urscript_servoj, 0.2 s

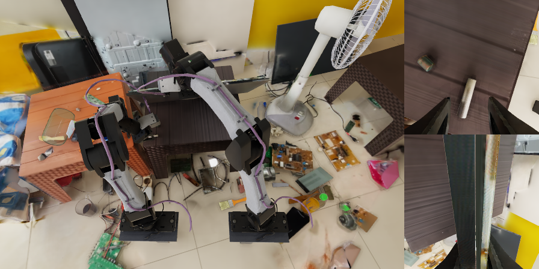R joints 37 117 130 -73 17 -65, 414 52 247, 57 6 -82, 81 11 57, 18. L joints 19 108 69 -48 30 82, 351 231 24, 21 -45 -87, -90 -43 1, 36. Camera -145 -20 828, 52 3 -85, 1 -100 -3
servoj([0.6522, 2.0402, 2.2732, -1.2718, 0.3003, -1.1318]) # right
rq_move(202) # right
servoj([0.3305, 1.8785, 1.2064, -0.8420, 0.5165, 1.4304]) # left
rq_move(151) # left

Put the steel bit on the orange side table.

servoj([0.6533, 2.0450, 2.2787, -1.2518, 0.3004, -1.1292]) # right
rq_move(238) # right
servoj([0.3215, 1.9104, 1.1933, -0.7922, 0.5144, 1.4164]) # left
rq_move(153) # left
